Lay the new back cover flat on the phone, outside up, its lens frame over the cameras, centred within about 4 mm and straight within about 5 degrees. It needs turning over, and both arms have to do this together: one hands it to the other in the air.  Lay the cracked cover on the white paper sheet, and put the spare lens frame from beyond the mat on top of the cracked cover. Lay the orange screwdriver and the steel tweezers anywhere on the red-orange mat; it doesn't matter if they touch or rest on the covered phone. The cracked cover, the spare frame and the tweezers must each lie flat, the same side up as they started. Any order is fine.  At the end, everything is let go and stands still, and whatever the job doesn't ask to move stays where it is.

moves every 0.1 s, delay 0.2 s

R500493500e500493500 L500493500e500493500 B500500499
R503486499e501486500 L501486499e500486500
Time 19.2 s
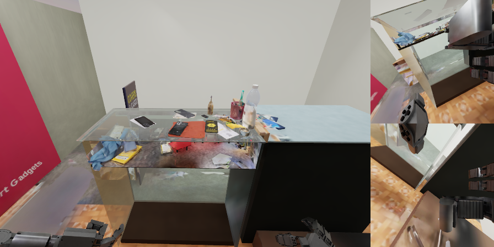C526 R610675344481571568402491482124e605636242 L404676354467546583594508533129e389631264 E500526

R503483499e501482500 L501482499e500482499
R502483500e500482501 L500482500e499482500
R501483500e500482501 L500482500e499482500
R501483500e501482500 L501482500e500483500
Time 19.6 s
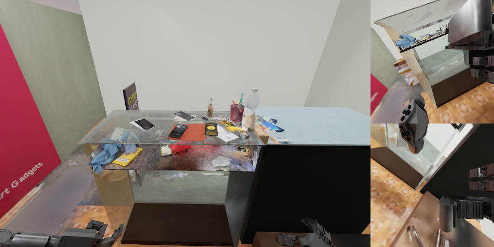C527 R612677338481571568402491482124e607639236 L405678347467546582594509533128e391634258 E500526

R502483500e501483500 L501483500e500483500
R502482499e501482500 L500483500e499482500
R502482499e501482500 L500482499e499482500
R502483500e500482500 L500482499e500482500
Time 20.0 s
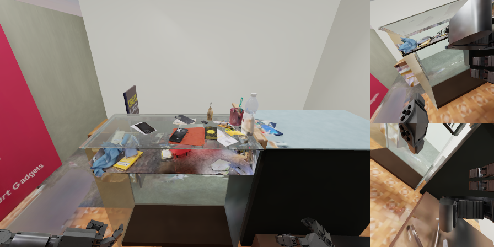C526 R603674346481571568402491482124e599636243 L397675355467546582594509533128e383631265 E500526

R502483500e500482500 L501482500e500482500
R502483500e501482500 L501482500e500482500
R501483500e501483500 L500482500e499483500
R502483499e501483500 L500482500e499483500
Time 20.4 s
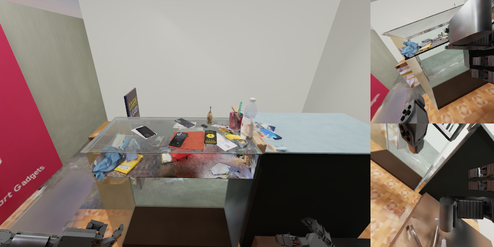C526 R608675341481571568402491482124e603636238 L402675350467546582594509533128e387632260 E500526

R502483499e501482500 L500483500e500482500
R502482500e500482500 L500482500e500482500
R502482500e501482500 L501482499e500482499
R501483499e501482501 L501482499e500482499
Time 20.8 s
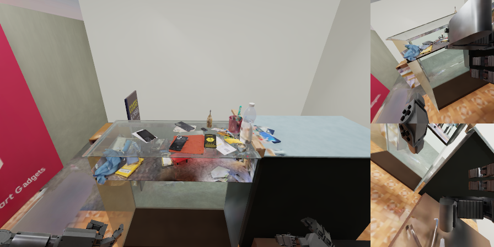C527 R610675343481571568402491482124e605637240 L404676352467546582594509533128e389632262 E500526

R502483499e501482500 L500482500e499482500
R502483500e500483500 L500483500e499482500
R502483500e500483500 L501483500e500483500
R502482500e501482500 L501482500e500483500
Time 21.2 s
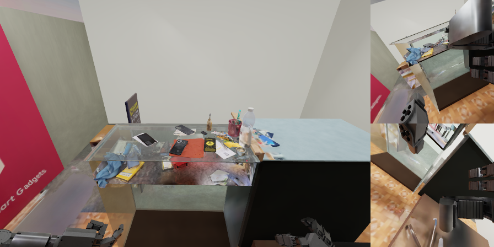C526 R608675343480571568402491481124e604637240 L402676352467546582594509533128e387632262 E500526

R501482500e501482501 L500482500e500482500
R501483500e500482501 L500482499e500482500
R502483499e500482500 L501482499e500482499
R502483499e501482500 L501483500e499482500
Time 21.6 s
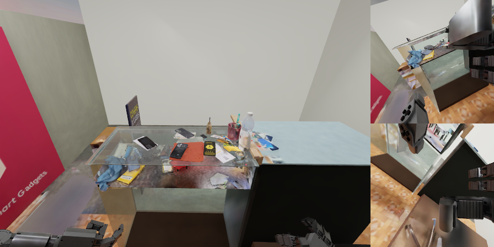C526 R610672342481571568402491482124e606634239 L404673351467546582594509533128e390629261 E500526

R502483500e501483500 L500482500e499483500
R502483500e501483500 L500482500e500483500
R502482500e501482500 L501482500e500482500
R502482500e500482500 L501482500e500482499
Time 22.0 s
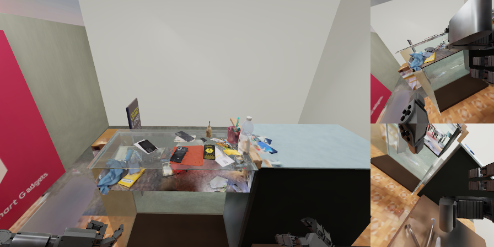C527 R609677342480571567402491481124e605639239 L403678350467546582594509533128e389634260 E500526

R501488499e500487500 L500488499e499487500
R501495499e501494500 L500494499e500494500
R502499499e500497501 Le500497500
R502500500e500497501 Le499497500
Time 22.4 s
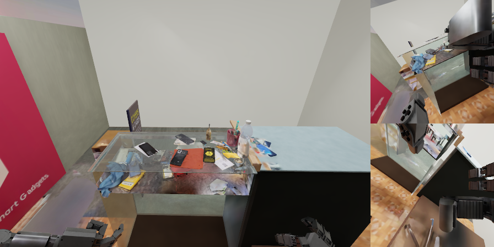C527 R609675343480571568402491481124e606637240 L404676350466546582594509534128e390632260 E500526

Re500497501 Le499497500
Re500497501 Le500497500
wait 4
E500618
E500618
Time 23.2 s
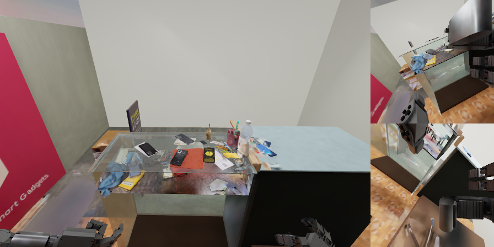C527 R610675343480571567402491481124e606637240 L404675350466546582594509534128e390632260 E500529

E500571
E500517
hold
hold
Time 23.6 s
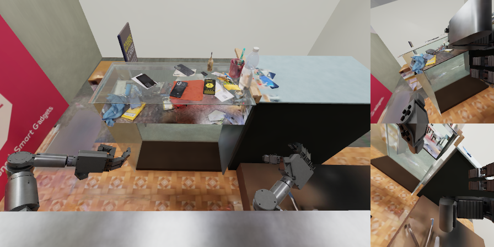C550 R609670341480571567402491481124e605632238 L403670350467546582594509533128e389627260 E500550

R489524496489497505500 L500493500500500500494
R478549493479494509500 L500487501500500500494
R466556488476491512500 L500474501500500500496
R458556484475489513500 L500463500500500500494
R447550480476486515500 L501459500498498498496
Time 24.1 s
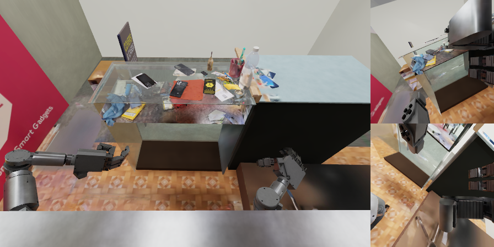C550 R603683339470582550405479478124e605632238 L403667349467547582594509533117e389627260 E500550

R438544476477483516500 L502459499496497496493
R430531475480479516494 L504466498492494493500e497496509
R424520474482477517494 L505474496488490490500e498496507
R421504476488475518500 L506479495486489488495
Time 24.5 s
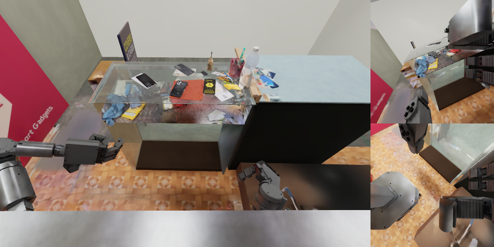C550 R578705329446584507419450470121e606632239 L404650348465554577593507537105e390626264 E500550

R420492479492473518500 L506483495484487486495
R424478484499471516500 L507484495484487486500
R428466488505471516500 L507484495484487486500e502498503
R437456494511472513494 L507485495483487486496e498499501
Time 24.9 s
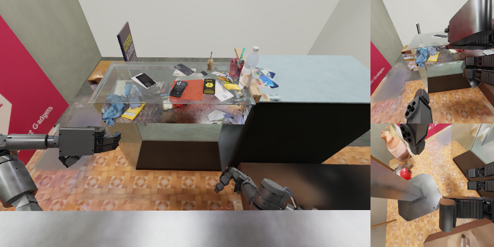C550 R544705319432566469451427453117e610631244 L406642346465577554584501554100e392624268 E500550

R444448499517473512494 L506485495483487487500
R455443505524476509500 L505486496486488489500
R463440509529478507500e501500498 L505488497488490490500
R471437511534481504496e496502488 L503493497491493492500e498500498
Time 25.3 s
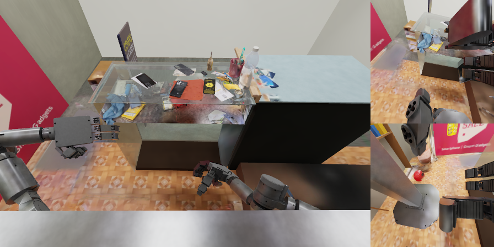C550 R517685316436561453491434425110e614630251 L409636343475594524572501570096e394624270 E500550

R478435513537485502495 L502495499495496496500e493502495
R485436513540488498500 L501497500
R490436512543491496500
R493443507541494496500e415498430
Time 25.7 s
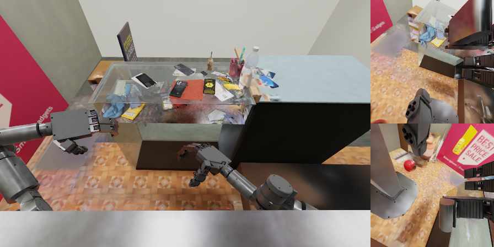C550 R505657322444579475517482403106e610630245 L411633342483598511565503576096e395623271 E500550

R499468502526498496495e438492456
R498455501529498499500e461491482 Le494502494
R499445498542498494500 Le493502494
R498442491545498494500
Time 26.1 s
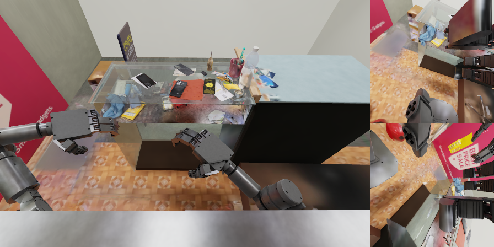C550 R504636325451585518525534409101e589630226 L411632342483598511565503576096e395623270 E500550

R499449485544499493500
R498455480543499492500
R497464475542499492495
R497471471540499492495
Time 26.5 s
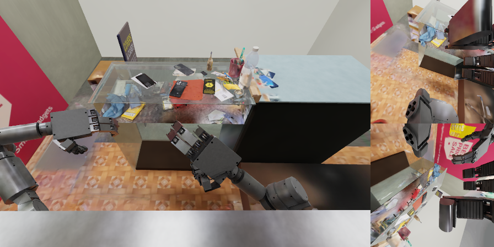C550 R503613321459559570533581451100e583629225 L410632342483598511565503576096e394624270 E500550

R496480469537498491500
R495487468535498491500e518504510
R495494470531498492500 Le496501496
R496499472528497492500 Le495501496
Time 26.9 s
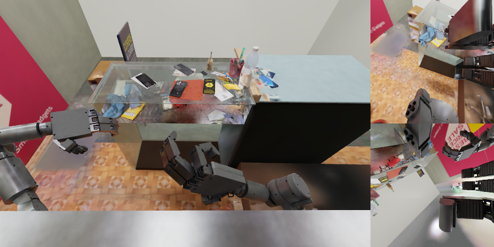C550 R502602309463512592544589506095e587630228 L411632342483598511565503576096e393624269 E500550

R498500485515498495500
R499500496
hold
hold
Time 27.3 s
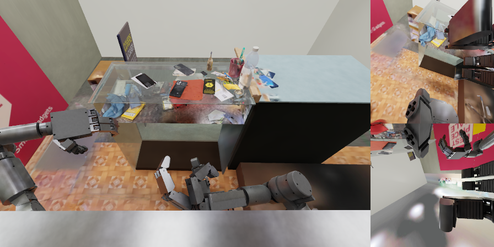C550 R501601300461486591551579534095e592631231 L411632342483598511565503576096e392624269 E500550

hold
hold
hold
B505499500
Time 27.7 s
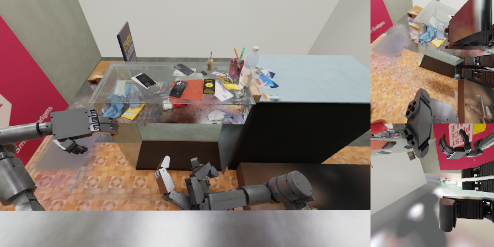C550 R501601300461486591551579535095e592631231 L411632342483598511565503576096e392624269 E500550

B510499500
B515498500
B518497500
B519497500
B519497500
B519497500
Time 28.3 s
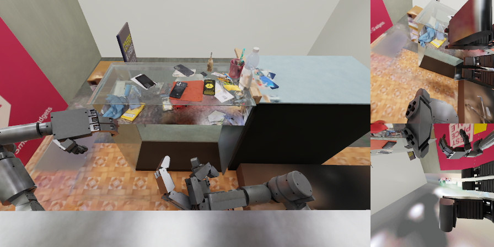C551 R495601294460486591551579535095e586632227 L404633337483598511564503577096e386625263 E500550

B519497500
B520496500
B520496500
B520496500
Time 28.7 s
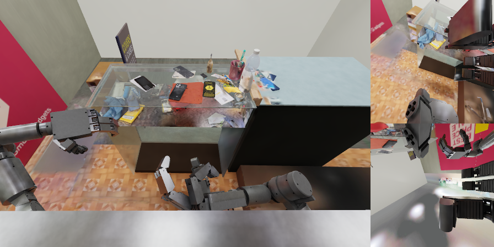C550 R504601296462486591552579534095e594632227 L414633340483598511566503575096e395625267 E500550

B520496500
B519497500
B519497500
B519497500
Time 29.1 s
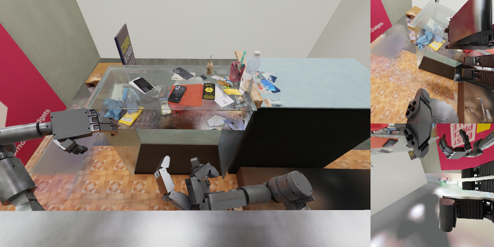C551 R503597297460486591551579535095e594628230 L412629340483598511564503577096e394620266 E500550

B519497500
B519496500
B519496500
B520496500
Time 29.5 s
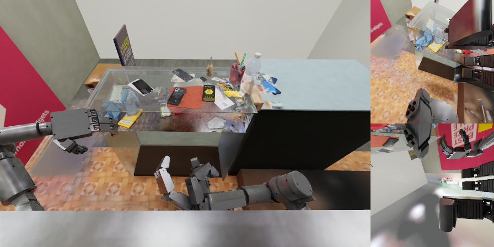C550 R505602299459486590551579535095e597632232 L414633340483598511563503577096e397625266 E500550

B520497500
B520497500
B519497500
B519497500
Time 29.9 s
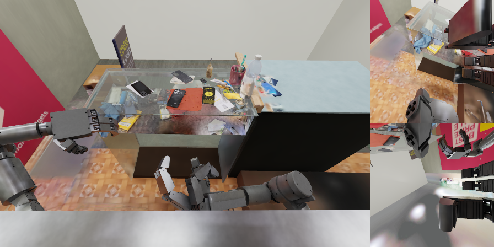C551 R504600302460486591551579535095e595631234 L414632345483598511564503576096e395623271 E500550

B519496500
B519496500
B520496500
B520497500
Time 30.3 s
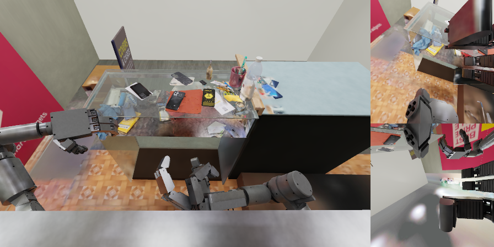C550 R497600300461486591551579535095e587631232 L406632343483598511565503576096e387624270 E500550

B520497500
B519497500
B519497499
B519496500
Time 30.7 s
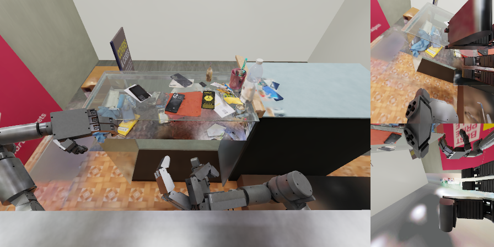C551 R499603300461486591551579534095e589633231 L408634344483598511565503576096e389626270 E500550

B519496500
B520496500
B520497500
B520497500
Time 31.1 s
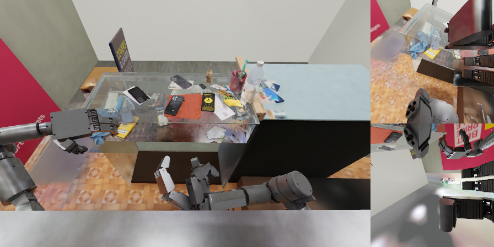C550 R505599299461486591551579534095e595629230 L415630342483598511565503576096e395622269 E500550

B519497500
B519497500
B519496500
B519496500
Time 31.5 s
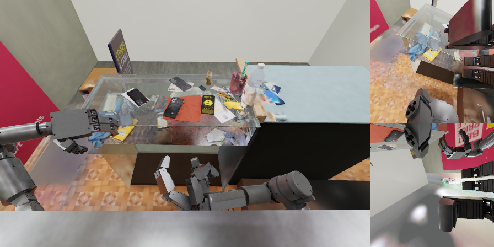C549 R501600301461486591551579535095e591631233 L410632344483598511565503576096e391624271 E500550

B519496500
B519497500
B520497500
B520497500
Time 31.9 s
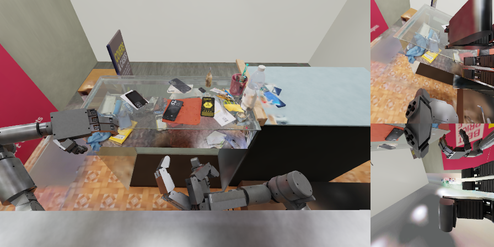C550 R500600300461486591551579534095e590630231 L409632343483598511565503576096e390623269 E500550

B520497500
B520496500
B519496500
B519496500
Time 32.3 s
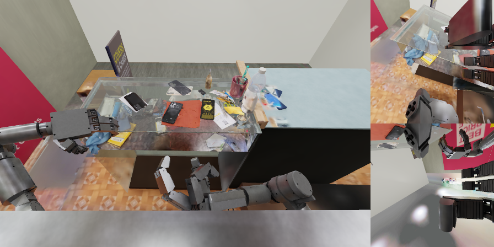C550 R499599299462486592552579534095e589629229 L409631344483598512566503575096e389622270 E500550

B519497500
B519497500
B519497500
B519497500
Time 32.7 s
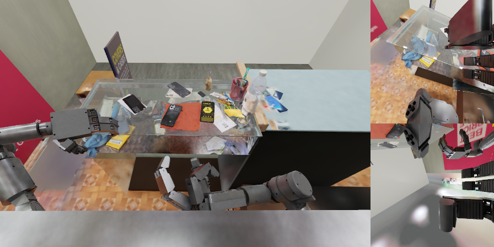C550 R503603302461486591551579534095e593633234 L413634346483598511565503576096e394626272 E500550

B519496500
B520496499
B520496499
B520497500
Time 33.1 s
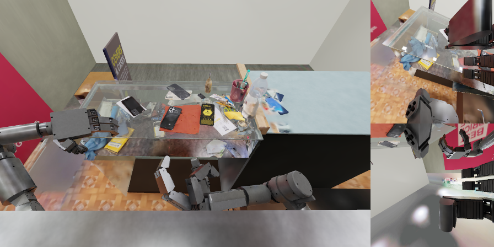C550 R502601300460486591551579535095e593632232 L411633342483598511564503577096e393624268 E500550

B520497500
B519497500
B519497500
B519496500
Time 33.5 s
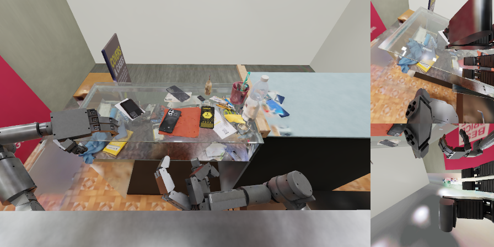C551 R501599295461486591551579534095e591630227 L410631338483598511565503576096e391622265 E500550

B519496500
B519496500
B520497500
B520497500
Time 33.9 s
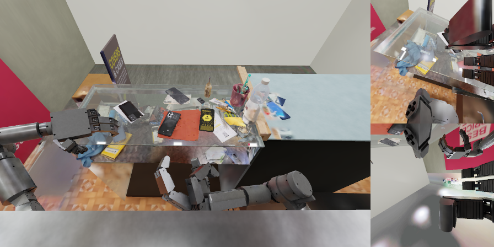C550 R502600300461486591551579534095e592631231 L411632343483598511565503576096e392623269 E500550

B520497500
B519497500
B519497500
B519496500
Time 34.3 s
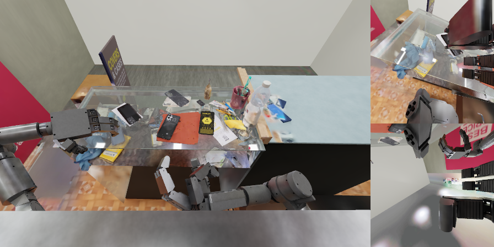C551 R501602297462486591552579534095e591633228 L411634341483598511566503575096e391625268 E500550

B519496500
B519496500
B520497500
B520497500
